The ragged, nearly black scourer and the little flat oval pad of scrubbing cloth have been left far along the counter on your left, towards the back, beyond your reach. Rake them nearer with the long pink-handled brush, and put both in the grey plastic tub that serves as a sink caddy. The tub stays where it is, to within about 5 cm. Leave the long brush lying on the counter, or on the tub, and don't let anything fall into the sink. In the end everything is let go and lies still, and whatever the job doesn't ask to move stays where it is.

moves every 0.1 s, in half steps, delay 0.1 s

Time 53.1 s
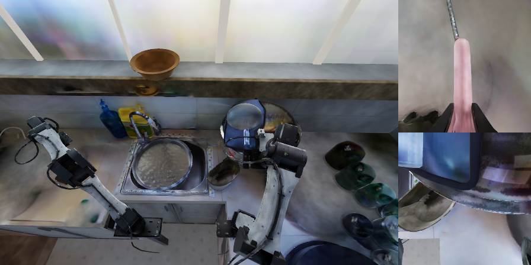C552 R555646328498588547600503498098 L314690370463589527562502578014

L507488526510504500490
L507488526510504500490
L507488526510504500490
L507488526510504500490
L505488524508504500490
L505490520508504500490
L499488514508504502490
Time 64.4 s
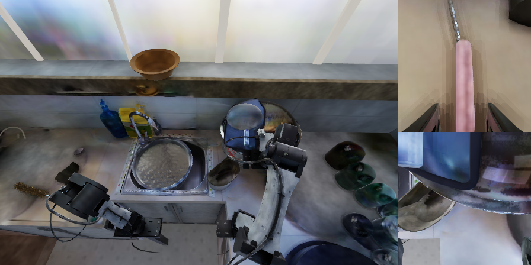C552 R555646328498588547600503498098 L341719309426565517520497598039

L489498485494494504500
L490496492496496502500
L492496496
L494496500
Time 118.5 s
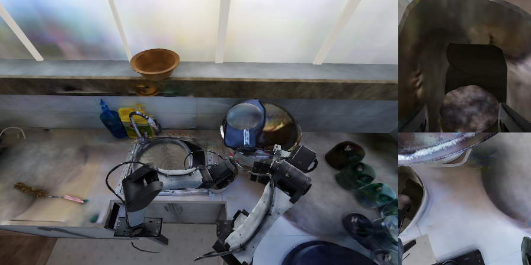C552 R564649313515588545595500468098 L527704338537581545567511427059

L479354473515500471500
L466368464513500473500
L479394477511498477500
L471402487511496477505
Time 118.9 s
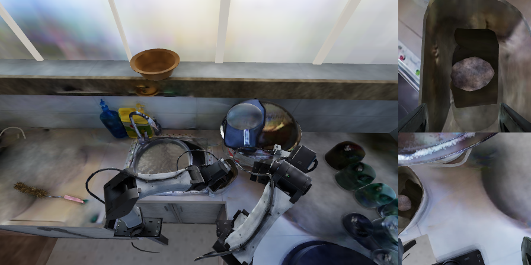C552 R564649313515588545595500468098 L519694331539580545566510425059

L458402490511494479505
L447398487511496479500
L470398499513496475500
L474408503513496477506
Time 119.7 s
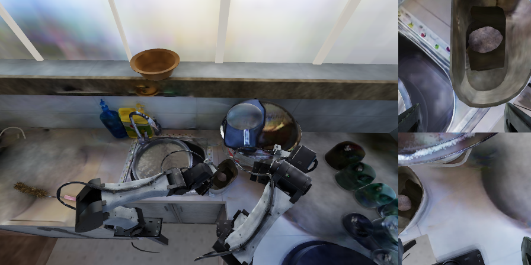C552 R564649313515588545595500468098 L504686326539580546567510426068

L488430507511500481500
L490432508511500481500
L492430508511500481500
L492432508511500481500
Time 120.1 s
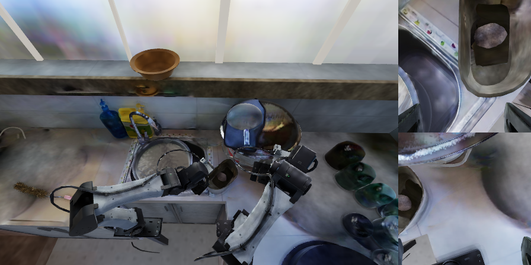C552 R564649313515588545595500468098 L501684326539580546567510426068

L492432508511500481500
L496434510511498481500
L502436510511498481500
L506438510511498481500
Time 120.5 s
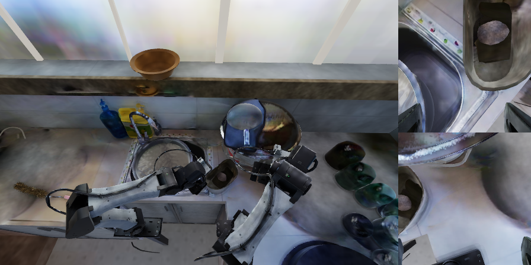C552 R564649313515588545595500468098 L499683325539580546567510426068

L506440510511498481500
L506440510511498481500
L506446508509500482500
L508460508507500486500
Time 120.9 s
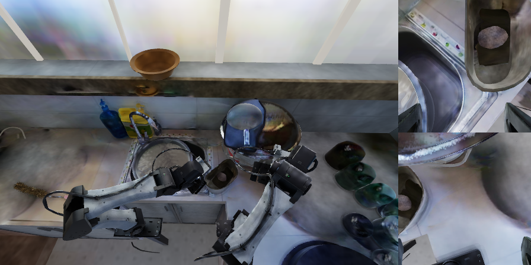C552 R564649313515588545595500468098 L498680326542577548567509427068

L510472506504500492500
L510480504502500494500
L508484502
L506490500
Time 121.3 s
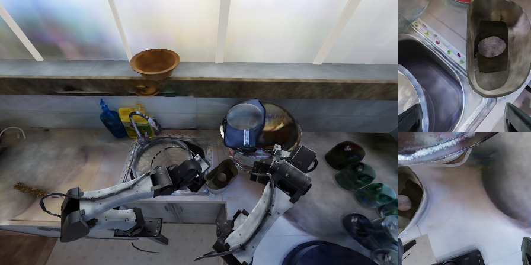C552 R564649313515588545595500468098 L499676327545575549568508427068

L504496500
L502496500
hold
hold
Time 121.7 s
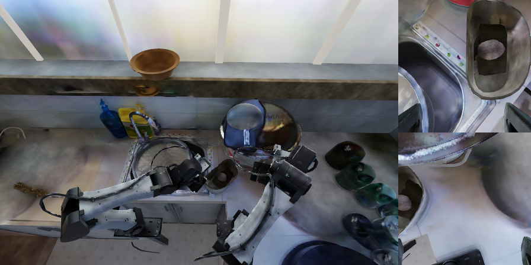C552 R564649313515588545595500468098 L499675327545574550568507427068

hold
hold
hold
hold
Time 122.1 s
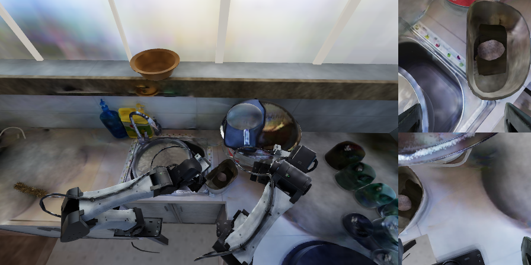C552 R564649313515588545595500468098 L499675327545574550568507427068

hold
hold
hold
hold
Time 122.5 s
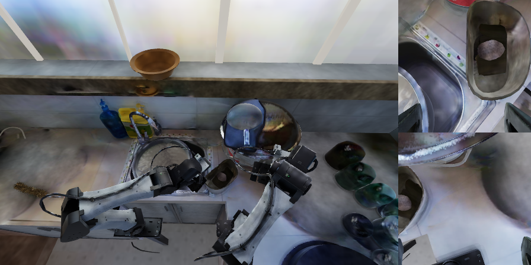C552 R564649313515588545595500468098 L499675327545574550568507427068

hold
hold
hold
hold
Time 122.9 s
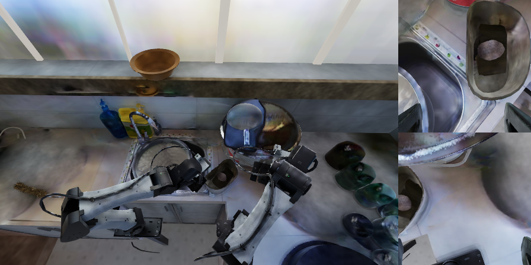C552 R564649313515588545595500468098 L499675327545574550568507427068

done
